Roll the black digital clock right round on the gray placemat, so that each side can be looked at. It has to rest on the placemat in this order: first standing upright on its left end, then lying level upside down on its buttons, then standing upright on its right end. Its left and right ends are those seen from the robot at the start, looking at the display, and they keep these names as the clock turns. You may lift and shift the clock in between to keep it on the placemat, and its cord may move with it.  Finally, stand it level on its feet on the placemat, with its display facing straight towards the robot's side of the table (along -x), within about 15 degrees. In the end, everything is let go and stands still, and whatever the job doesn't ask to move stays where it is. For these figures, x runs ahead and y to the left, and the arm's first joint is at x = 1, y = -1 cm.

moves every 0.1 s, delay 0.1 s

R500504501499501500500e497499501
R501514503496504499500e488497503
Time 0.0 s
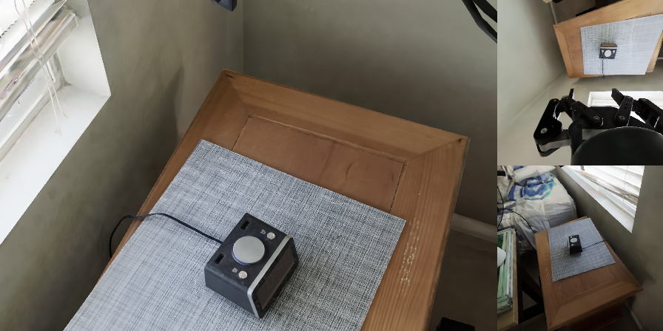C553 R502581363496595530447523418087e611490299

R502531506492509497500e474495508
R504550509487515496500e458493514
R506568512482522495500e442493524
R507583513477527495500e431495536
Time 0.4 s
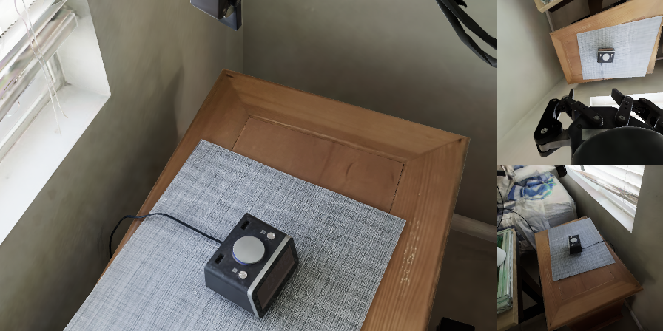C553 R505593365503598519439517423087e603489303

R508594511473532495500e425499551
R509600508470537495500e425506567
R508602503468542496500e430515583
R506600498466545497500e440525594
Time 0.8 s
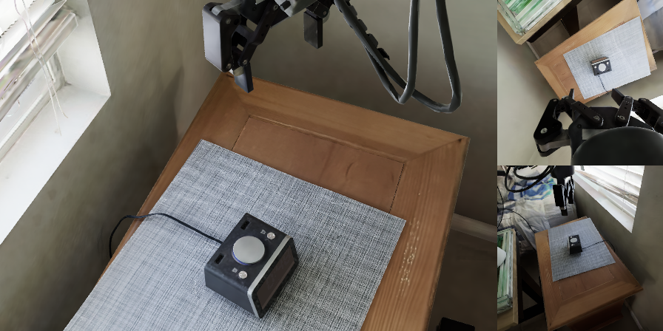C553 R510617366509599492419503442087e587489314

R505596494465548498500e454535602
R500588490464550499500e471543607
R494579486464551501500e489551609
R486567485466549502500e504555602
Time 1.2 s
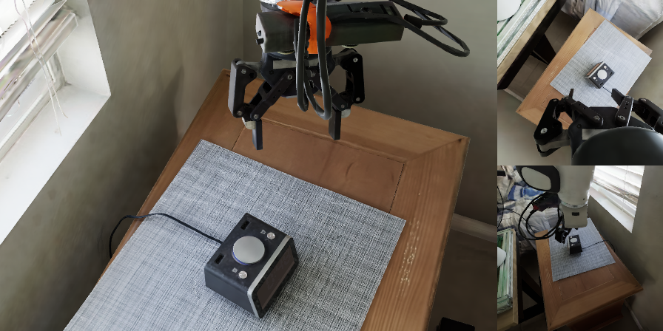C553 R516645362500590456401493487087e574496339

R479553486469546502500e516557590
R475540488472541502500e523554576
R474528492476536502500e526549561
R476519496480529502500e525540546
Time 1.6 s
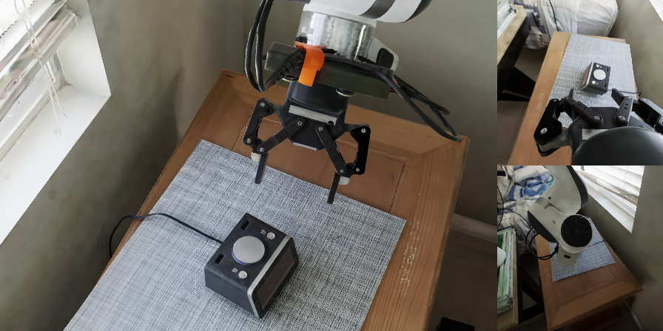C553 R514662357473572436406495533087e577511364

R480511500486521501500e519529530
R485504502492513501500e512517517
R488500503496507500500
R491497503499504500500
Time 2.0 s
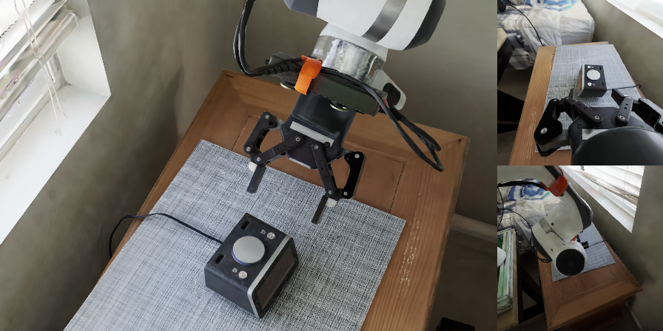C553 R510667356459562433414500552087e582520374

R492496503500503499500
R494496503
R497497503
R500498502
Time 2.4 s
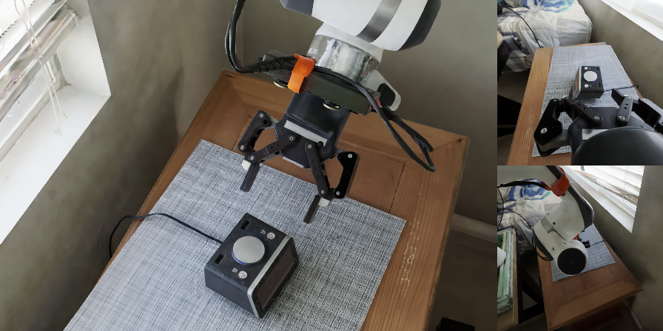C553 R508666356458562433415500553087e582520375

R501499502
R502499501
hold
hold
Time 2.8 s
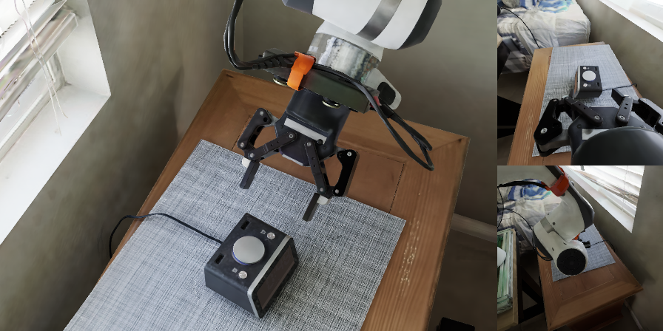C553 R508666357458562434416500554087e582520375

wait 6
R499501497
R496503495
R494508493
R492512491
R491518489
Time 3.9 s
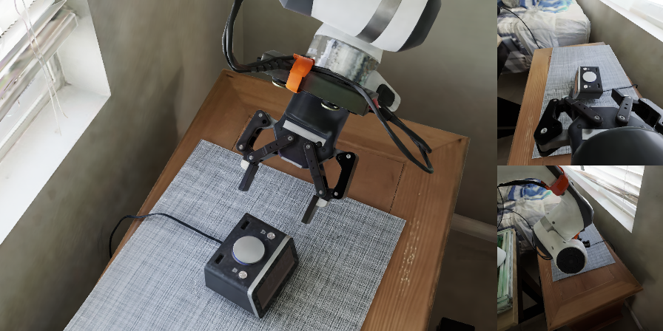C553 R508666356458562434416500554087e582521375

R490523487
R491525485
R492526485
R492524486
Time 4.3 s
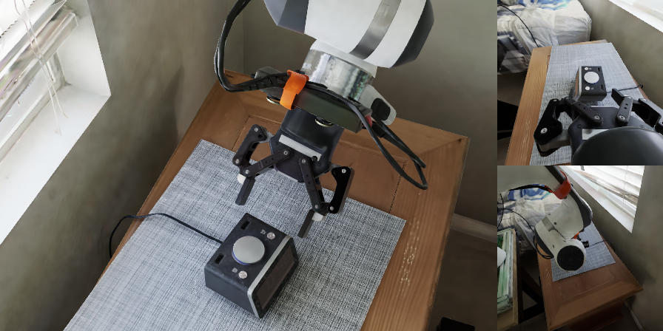C553 R507671352459563434416502554087e580523377

R492523488
R493518492
R493514496
R493510499
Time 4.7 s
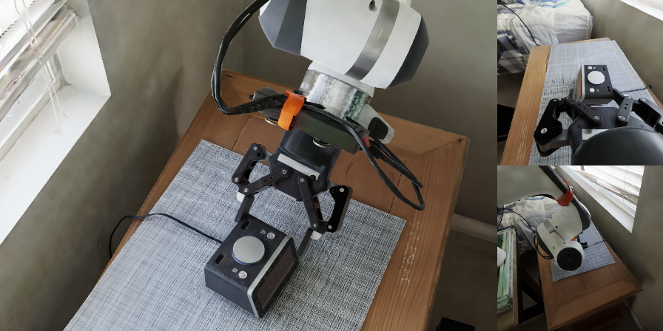C553 R506674349459563434416502554087e580527379

R493508500
R493507501500500503460
R493506501500500503460
R494504501500500502460
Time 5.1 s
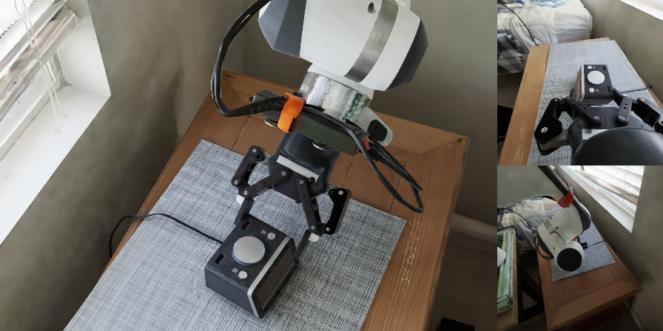C553 R506675349458563434416501554080e580527379

R496502500499500501460
R497493499505499497460
R496485499511498494460
R496479499517497489460
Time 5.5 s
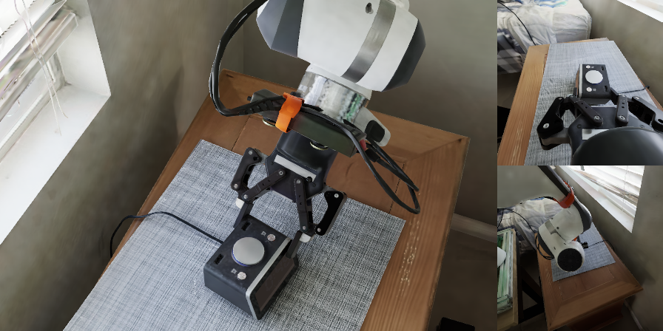C553 R505675349458563435416500555074e579527378

R499473498521496484490
R501470498523495482490
R502469498523495481490
R503470500523495481490
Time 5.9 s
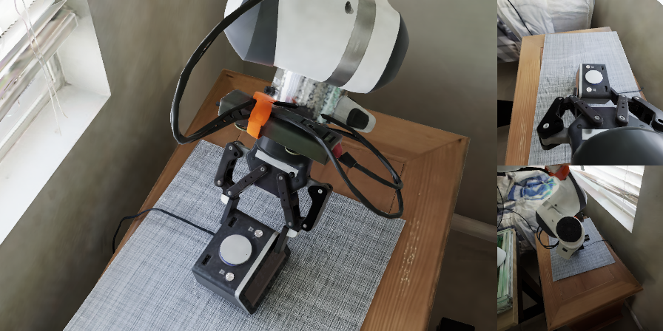C553 R501671349468578447415500552073e571517368

R505473503524495481490
R505476506524495481490
R504477506525495482490
R502479506525495484490
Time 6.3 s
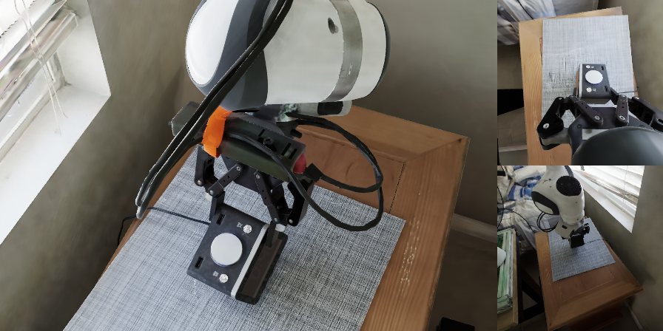C553 R499665349486593465412504547073e561507350

R501481505525495485490
R500484505525496487490
R500487505526496488490
R500491505526496490490
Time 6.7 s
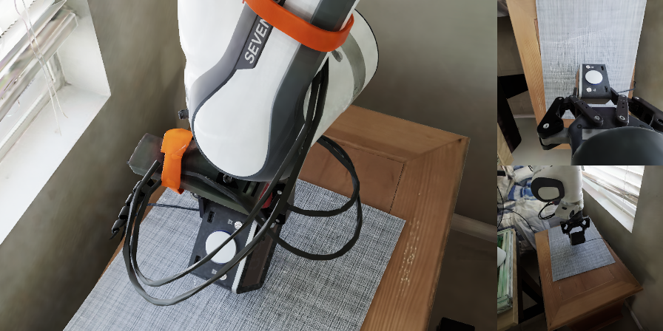C553 R497662349502599489410506543073e555502333

R499494505526496491490
R498497506526497491490
R497499507527497491490
R496504509527497491490
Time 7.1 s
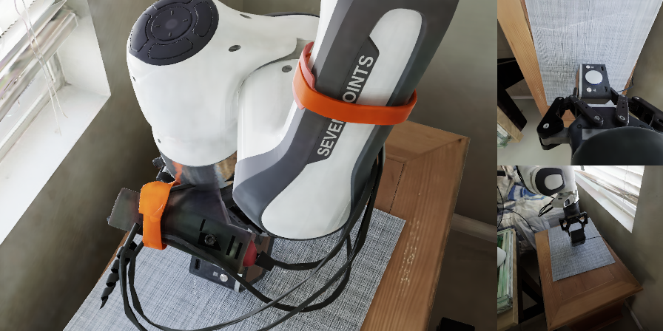C553 R496661348511598518408503539073e550503320

R495507510527497491490
R496507512521498494490
R496507514519498494490
R496506516519498494490
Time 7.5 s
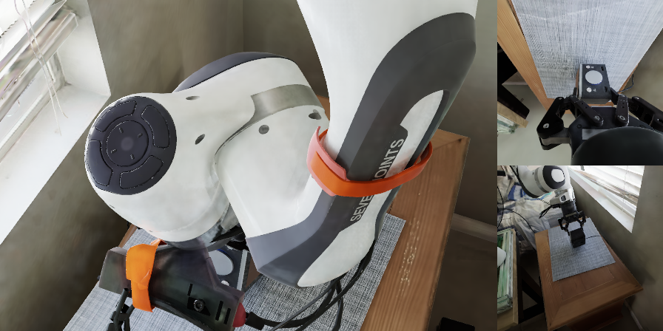C553 R495663346516592536407502537073e545505311

R497505516519498494490
R496505514519498494490
R496505513519498494490
R496502513515498496490
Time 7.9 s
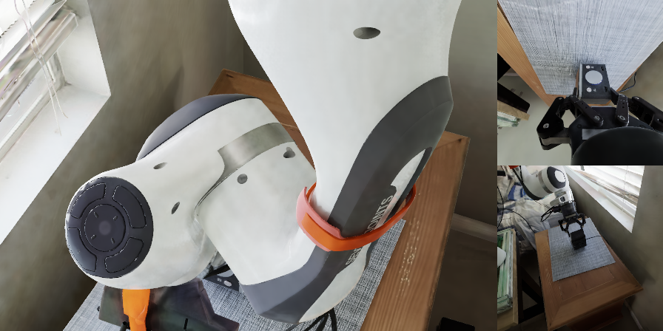C553 R495666346520585548407501536073e541509305

R495500514511499498490
R496497516508499499490
R497494517506499499490
R498493516505499499490
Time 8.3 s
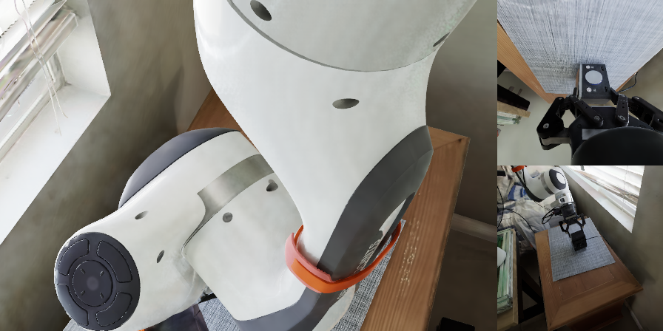C553 R495668346521581554407501535073e538513301

R499493514505499499490
R499495511504499499490e500501495
R500497506
R500499502
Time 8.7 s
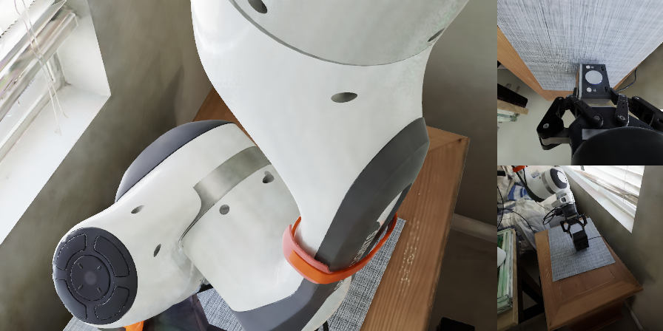C553 R494666349521579557406500535073e538513301

hold
hold
hold
hold
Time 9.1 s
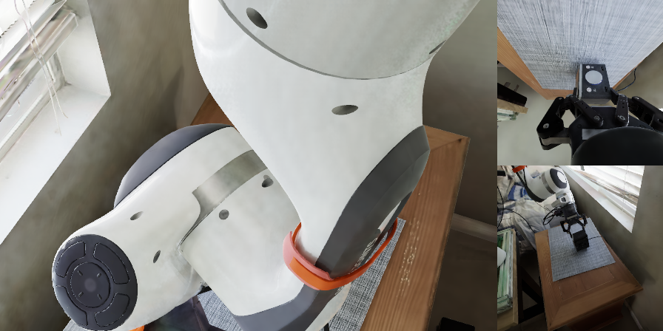C553 R494666349521578558406500534073e538513299

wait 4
R500505499500500499490
R500509498500500497490
R500509498
R500508497
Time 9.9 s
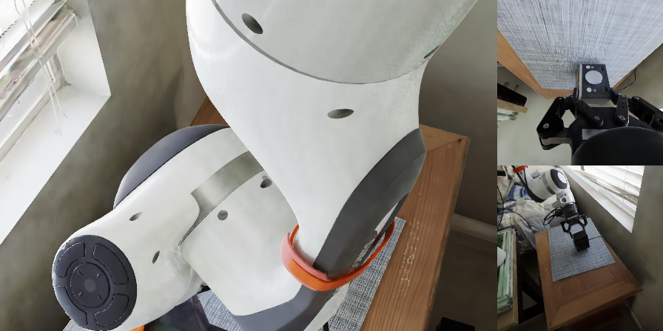C553 R494667350522578559406500534073e537514299

R500505496499500498514
R501503495499500498514
R502501495499500499514
R502501495499500499508
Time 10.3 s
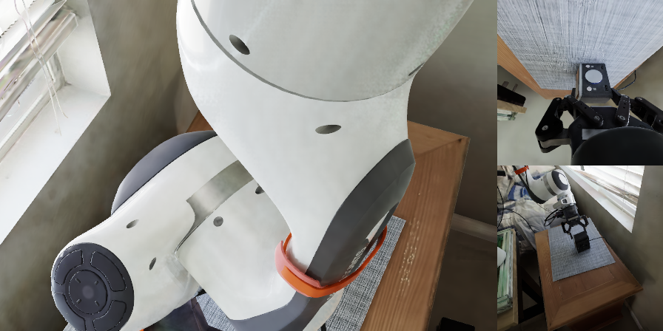C553 R494668351522577559406501534084e536515299

R502493491495501500500e509491499
R501484489492501502500e517481505
R500474492485500506500
R501466497479499510500
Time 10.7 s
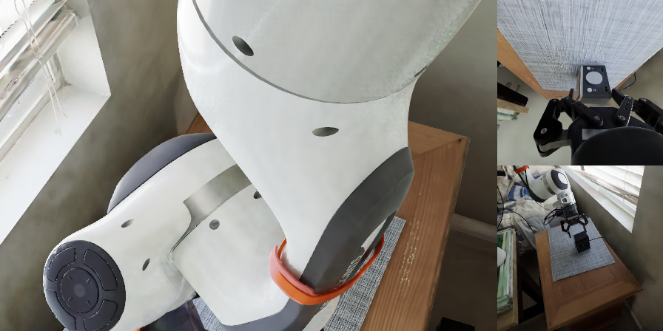C553 R493666348522580556406502535087e538513300

R505471501474499512500
R508477504472500514500
R509485502471500514500
R508490497472499515500
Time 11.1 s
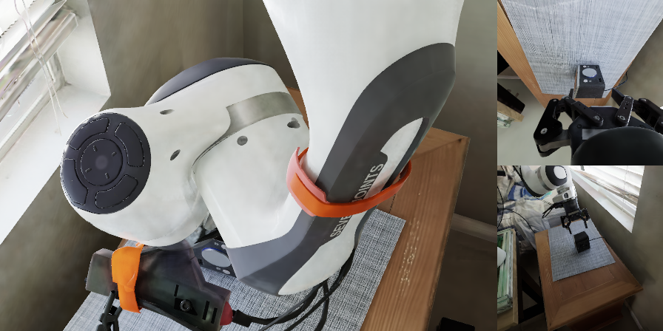C553 R492661350513593534406500534087e546505310

R506492495472499515500
R504492495473499515500
R503491497474498514500
R502491501475498514500
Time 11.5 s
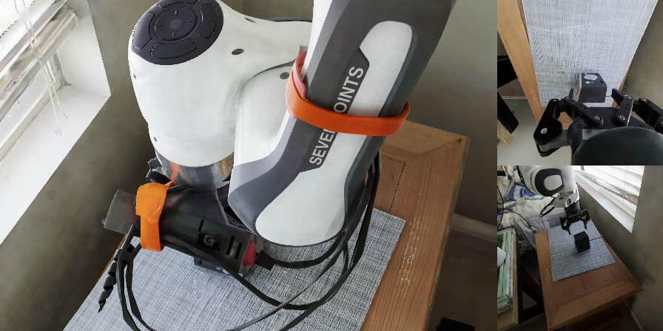C553 R493661347502600505406500535087e552502325

R502491503475498513500
R502492505476499513500
R502494505475499512500
R501498504474499510500
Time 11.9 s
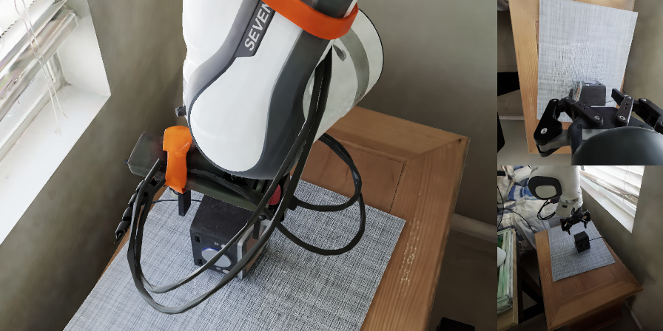C553 R494659347490597478406498534087e560502340

R497500503473500510500
R494501503473501509500
R493502503473501509500
R492502503474501509500
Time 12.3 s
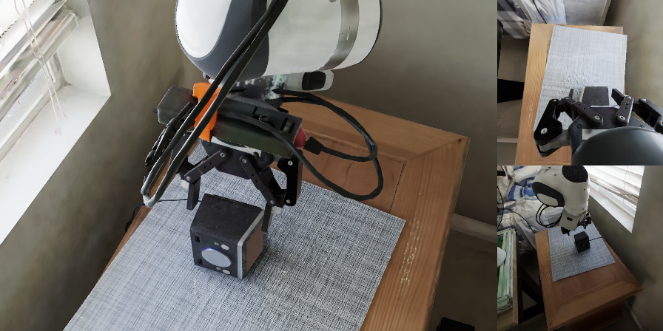C553 R495658347484588455406500533087e567505352

R492502503477502509500
R492502503480502508500
R494502503487502506500
R494502503492502504500
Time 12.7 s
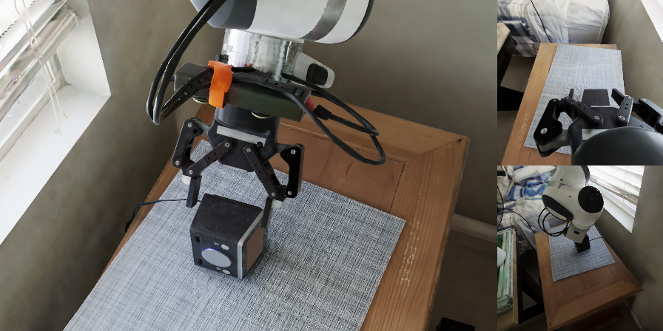C553 R494658347478573435405501533087e571512364

R496501503496502502500
R497500502
R499500503
R500500504
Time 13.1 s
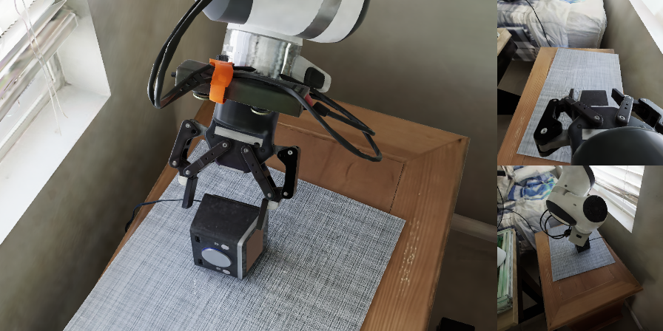C553 R493658347477571433406500533087e572515367

R501501504
R501501504
R501501502
hold
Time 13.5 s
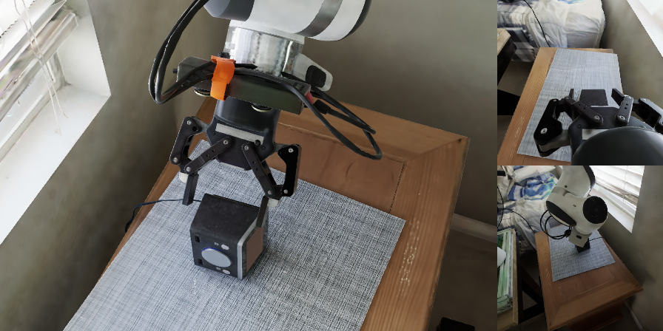C553 R493658348476570433406500534087e572515367

hold
hold
hold
hold
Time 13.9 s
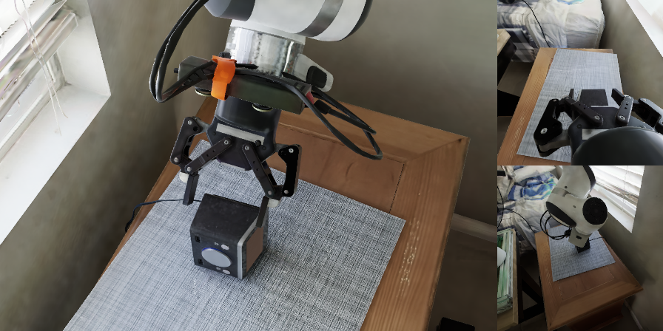C553 R493658348475570433406500534087e572516368

hold
R497503500501498499500
R494505498501496499500
R493510496501496499500
R494515493501497499500
R500520495
R505525499
